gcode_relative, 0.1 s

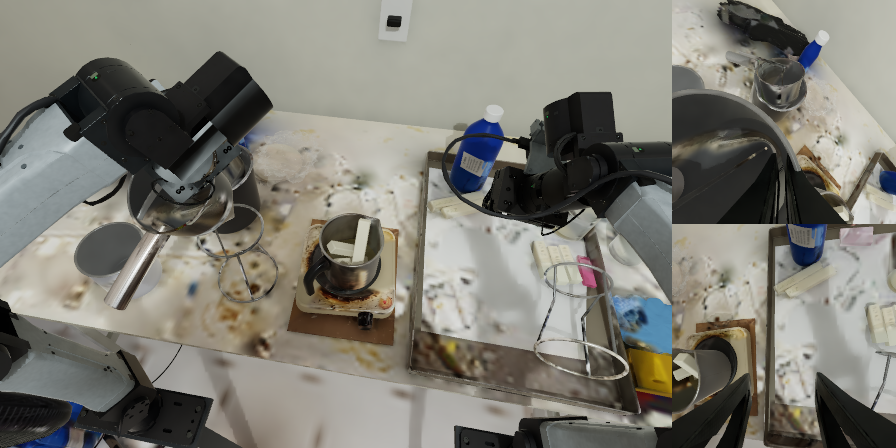R 339 -247 274, 51 13 -85, -5 -98 -19, 52. L 287 219 369, 64 35 -68, 69 -65 32, 9. Camera -77 -24 741, 59 7 -80, 12 -99 0

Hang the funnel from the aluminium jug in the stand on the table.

T1 G91 G1 X-1.0 Y-15.6 Z-0.8 A1.0 B0.3 C-0.6 S51.6
T2 G91 G1 X6.5 Y0.3 Z-12.5 A0.2 B1.8 C0.9 S0.0
